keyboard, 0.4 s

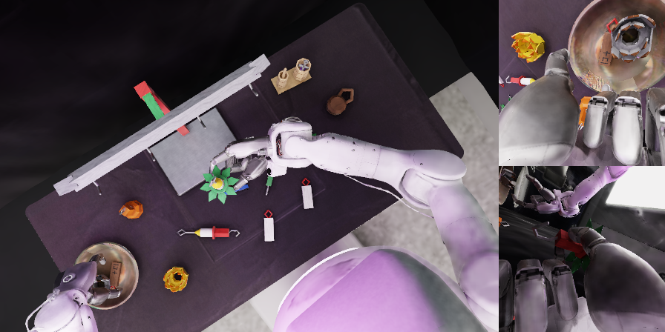R -65 844 19, -53 1 -85, 83 -21 -52, 14, tips -47 -82 193, -45 -105 193, -27 -77 97, -7 -80 91, 11 -88 81. L -367 943 -222, 13 95 -29, -63 31 71, 79, tips -59 51 196, -60 143 197, -27 77 97, -6 80 92, 12 87 83. Camera 1045, 0 100 8, 100 0 0

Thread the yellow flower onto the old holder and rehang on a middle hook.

R> x14 L> d17 r1 w5 i1 e1 j1 z3 index 0 1 0
